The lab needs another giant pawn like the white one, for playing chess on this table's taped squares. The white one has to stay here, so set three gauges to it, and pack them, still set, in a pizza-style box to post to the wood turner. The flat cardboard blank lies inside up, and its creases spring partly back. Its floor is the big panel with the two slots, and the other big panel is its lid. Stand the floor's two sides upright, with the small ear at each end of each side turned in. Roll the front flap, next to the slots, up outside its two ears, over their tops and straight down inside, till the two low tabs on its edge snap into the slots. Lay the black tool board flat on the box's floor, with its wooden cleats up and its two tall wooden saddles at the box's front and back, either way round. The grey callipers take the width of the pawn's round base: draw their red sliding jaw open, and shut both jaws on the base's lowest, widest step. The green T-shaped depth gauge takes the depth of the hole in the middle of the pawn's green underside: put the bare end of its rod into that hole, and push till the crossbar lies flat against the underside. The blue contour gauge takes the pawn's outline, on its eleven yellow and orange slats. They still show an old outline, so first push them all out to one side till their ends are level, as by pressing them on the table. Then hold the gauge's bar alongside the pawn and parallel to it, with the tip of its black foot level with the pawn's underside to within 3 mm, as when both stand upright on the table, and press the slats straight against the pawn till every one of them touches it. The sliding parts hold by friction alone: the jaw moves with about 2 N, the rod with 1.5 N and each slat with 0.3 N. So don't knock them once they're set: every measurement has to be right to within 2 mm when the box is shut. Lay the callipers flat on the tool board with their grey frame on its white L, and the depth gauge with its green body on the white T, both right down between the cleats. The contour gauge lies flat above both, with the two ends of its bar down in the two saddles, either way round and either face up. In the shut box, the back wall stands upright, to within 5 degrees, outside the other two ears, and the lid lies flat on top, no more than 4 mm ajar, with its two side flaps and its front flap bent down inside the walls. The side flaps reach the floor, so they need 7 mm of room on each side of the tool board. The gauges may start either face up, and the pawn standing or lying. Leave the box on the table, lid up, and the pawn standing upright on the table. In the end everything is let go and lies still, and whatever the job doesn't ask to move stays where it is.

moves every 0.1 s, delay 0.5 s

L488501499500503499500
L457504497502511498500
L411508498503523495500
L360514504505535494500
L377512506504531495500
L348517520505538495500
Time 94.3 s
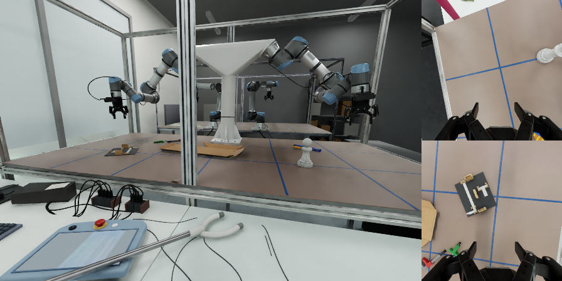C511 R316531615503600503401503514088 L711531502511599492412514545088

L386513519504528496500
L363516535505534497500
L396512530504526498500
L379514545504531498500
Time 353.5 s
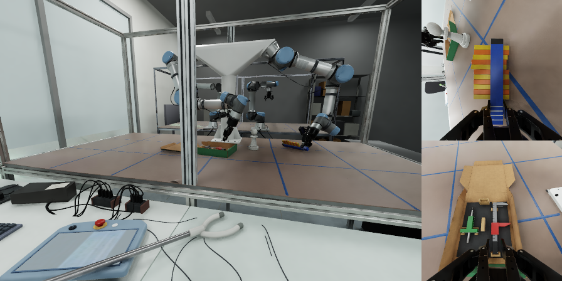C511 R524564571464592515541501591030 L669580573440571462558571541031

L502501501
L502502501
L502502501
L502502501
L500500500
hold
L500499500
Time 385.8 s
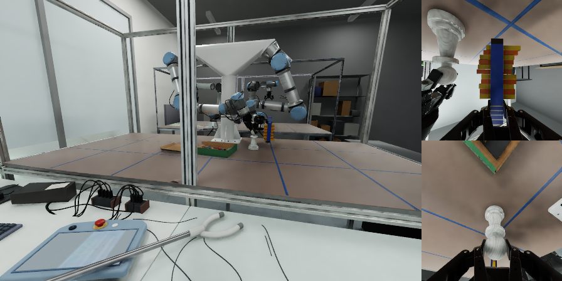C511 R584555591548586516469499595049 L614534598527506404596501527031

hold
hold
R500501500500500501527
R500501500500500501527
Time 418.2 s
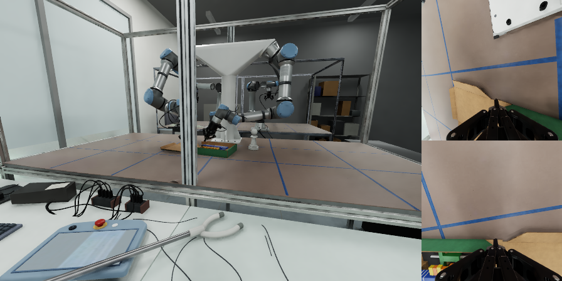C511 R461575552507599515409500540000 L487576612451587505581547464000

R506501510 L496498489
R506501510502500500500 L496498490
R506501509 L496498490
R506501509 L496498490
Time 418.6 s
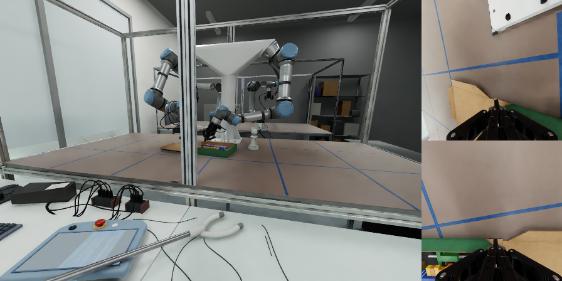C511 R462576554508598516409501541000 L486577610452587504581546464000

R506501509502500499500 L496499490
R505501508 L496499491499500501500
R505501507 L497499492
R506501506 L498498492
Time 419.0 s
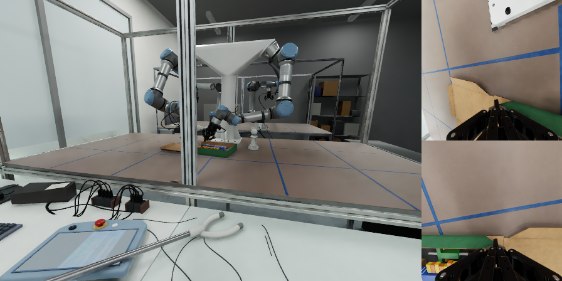C511 R464576556508598517409500541000 L486577608451587503581547464000

R506501505 L499498493
R506501504 L500498493
R506501504 L500499493
R506501503 L501499494
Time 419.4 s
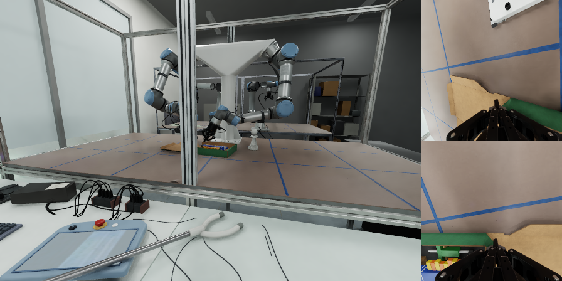C511 R465576557508598518409500541000 L485577606451587502581547464000

R505501503 L501500494
R505501503 L501500495
R505500502 L501500494
R506500502 L501500494
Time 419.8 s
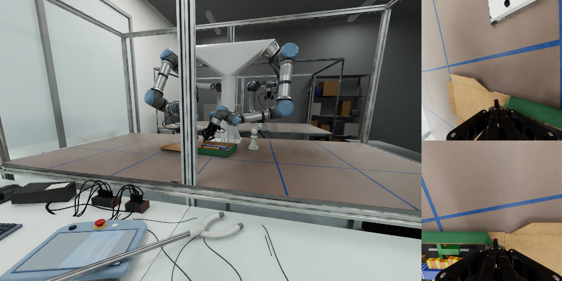C511 R466576558509598518409500541000 L485577605450587502581547464000

R506500502 L502500494
R507500502 L502500494
R507500502 L502500494
R507500502 L502500494
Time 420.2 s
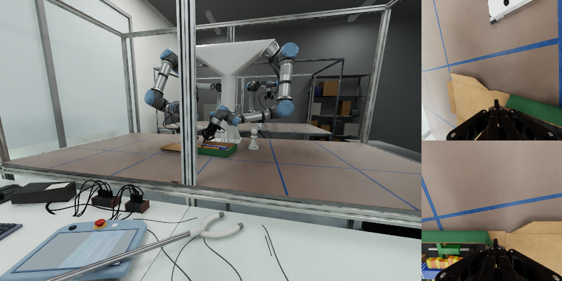C511 R466576559509598519409500541000 L485576604450587502581547464000

R506500502 L501500495
R505499502 L501500496
R504499501 L500500497
R503499501 L500500497
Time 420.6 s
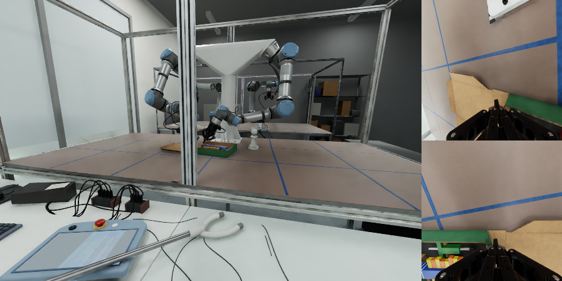C511 R467577559509598519409500541000 L486576603450587502581547464000

L500500497
L500500498
hold
hold
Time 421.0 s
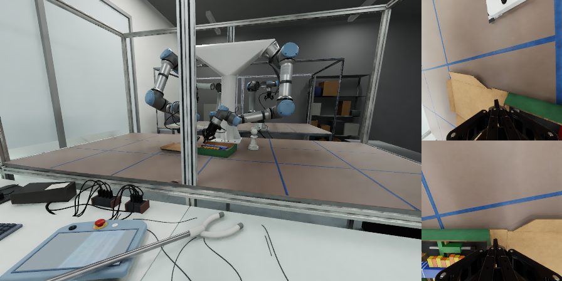C511 R468577560509598519409500541000 L486576602450587502581547464000

hold
hold
hold
hold
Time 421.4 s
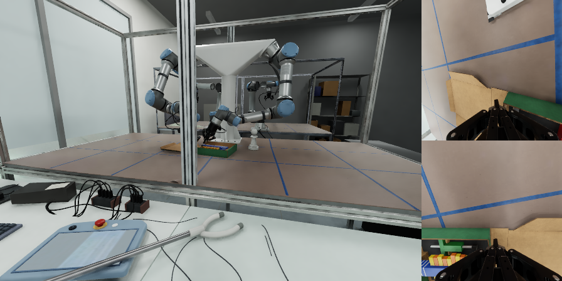C511 R469576560509598519409500541000 L486576602450587502581547464000

R493498499498500501500 L498497504501501498500
R488495498496500502500 L496494509502501496500
R484493497494500503500 L495492512503502494500
R479491496492500504500 L493489515504503493500
R478490496492500504500 L492488516504503492500
R478489496491500504500 L492488516504504492500
R477492494493500504500 L493490519504503494500
R477495492494501503500 L494492521504503495500
R477497489495501503500 L495495523504502497500
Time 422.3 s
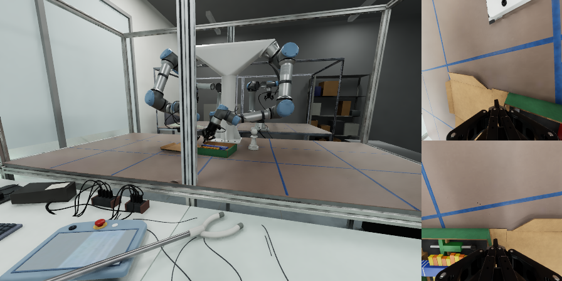C511 R467575559508598516408500540000 L486576603453588503582545464000

R477499488495501502500 L495497526504502498500
R477500487496500502500 L495498527504502498500
R477500487496500502500 L495499527504502499500
R477500487496500502500 L495499527503502499500
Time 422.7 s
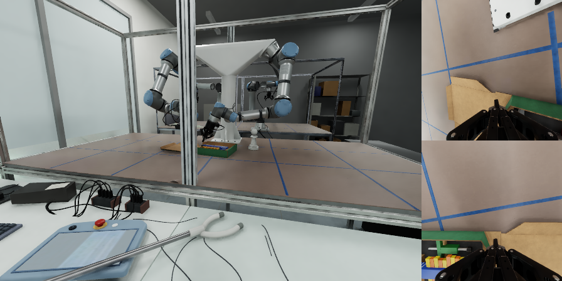C511 R463573558504599509408500540000 L484574607459591508583541463000

R476501487496500502500 L495499527503502499500
R475502487496500502500 L495500527503502499500
R475502487496500502500 L496500527504501498500
R475503491497501502500 L492501525503501498500
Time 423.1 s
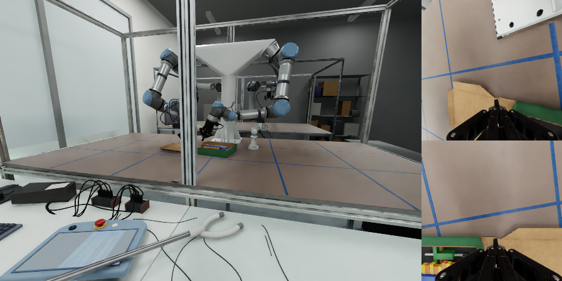C511 R458572556503600505409500540000 L483573612461591511584540463000

R474504496497501502500 L488502523503501499500
R474504500498501502500 L484503520503501499500
R473505503498500502500 L482503519
R474504504 L480503518
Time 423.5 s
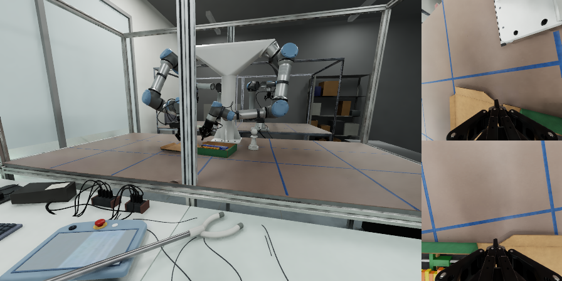C511 R453572552501600502408501540000 L482573618462591514584540463000

R474504505497500501500 L480503518502501499500
R475504505 L480503517
R475504505 L480503517502501499500
R475504505498500501500 L480504517
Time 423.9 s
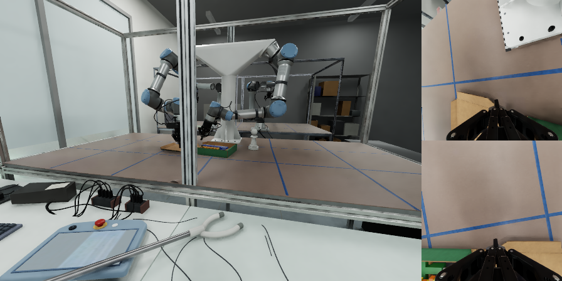C511 R447573551500600499409500541000 L479573623463592516584540463000

R475504505498500501500 L480504517503501499500
R474504505498500501500 L480504517
R474504505497500501500 L480503517503501499500
R474504505497500501500 L480503518
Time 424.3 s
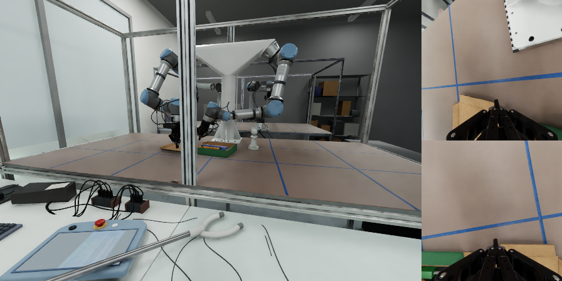C511 R441574552499600498408500540000 L475574626464592518584540463000

R475504505 L480503517
R481507505499500501500 L484505513
R488509505501500500500 L488508508499500501500
R493511504503501499500 L492510504
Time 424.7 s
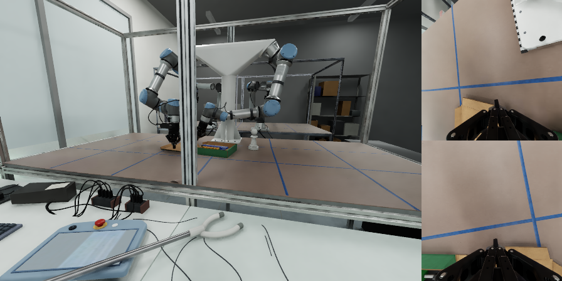C511 R436575553498600496408500540000 L470576630465592519584540463000

R496513504504501498500 L495512501497499502500
R497515504505501498500 L496512500496499502500
R500514503505500498500 L497513499496498502500
R501511504505500498500 L496510498496498502500
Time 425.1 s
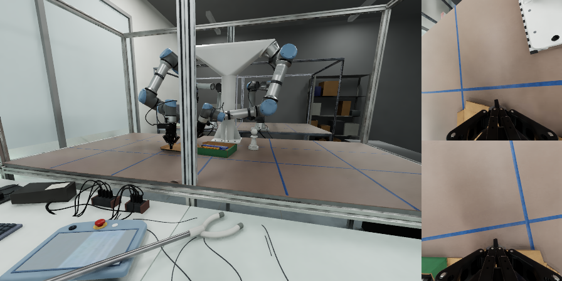C511 R431576554498600494408500540000 L466577633465592521584540463000

R501508505505500498500 L497507498496498502500
R502505505505500497500 L496504497496498502500
R501503506506500497500 L496502497495498502500
R502500506505500498500 L497500496496498502500
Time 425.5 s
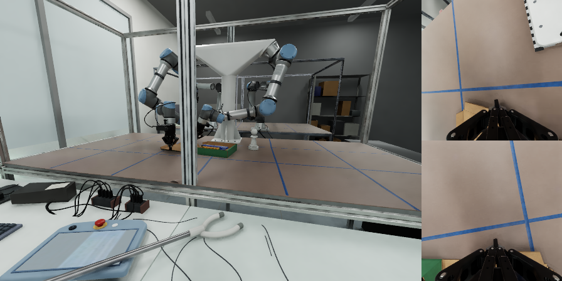C511 R429579555499600497409500541000 L465580633464592519584540463000

R502498506504500498500 L497498496497498502500
R502496506503500499500 L497496496
R502495506 L497495495
R503494507 L497494494
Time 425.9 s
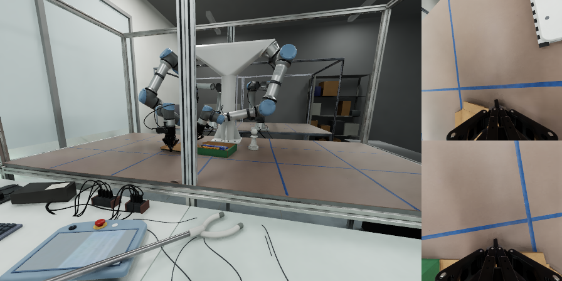C511 R430581556501600501409500540000 L464581632462592515584540463000

R503493508 L497493492
R502494509 L496492491
R503494510 L496492490
R503494511501500500500 L495491490499500500500
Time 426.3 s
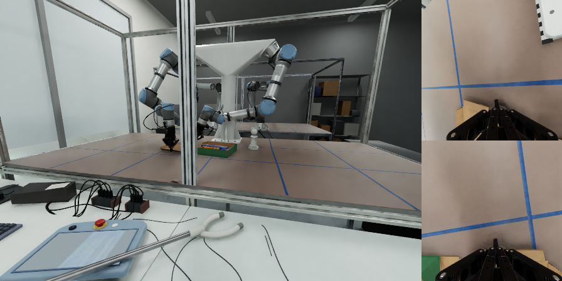C511 R430581558502600505408500540000 L463581631461591512584540463000

R504495512502500499500 L494491490498500501500
R505495513 L493491489
R505495514 L493491488
R506496515502500499500 L492492488498499501500
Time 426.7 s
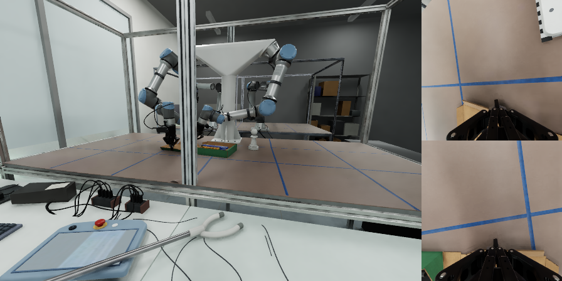C511 R431579559503600505408500540000 L463580629461591511584540463000

R506496515 L492492487
R506496515502501499500 L492493487
R506496515 L492493486
R506496516 L493493486
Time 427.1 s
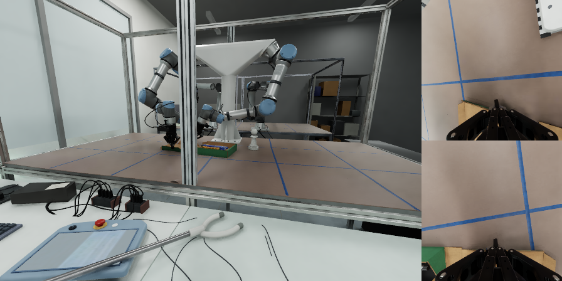C511 R432578561503600506408500540000 L462579627461591510584540463000

R506496516502500500500 L493493487499499501500
R504496512 L494494490
R503497509 L495495493
R500497502 L498494500
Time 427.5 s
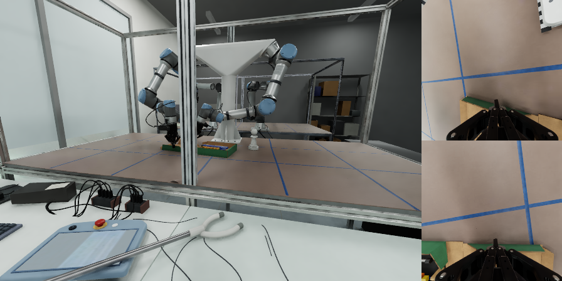C511 R434576564504600507408501540000 L460577624460591509584540463000

R497496496 L501493505
R497497495 L501493507
R495496491 L504494510
R494496490 L506496512
